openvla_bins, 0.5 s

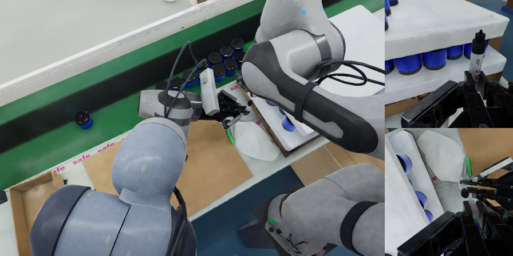R 178 -104 773, 0 39 92, -99 14 -6, 14. L 171 -57 887, 93 3 36, 12 91 -40, 13. Camera 970, 0 -40 -92

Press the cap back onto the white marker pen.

129 130 135 128 128 128 1 128 128 128 128 128 128 1
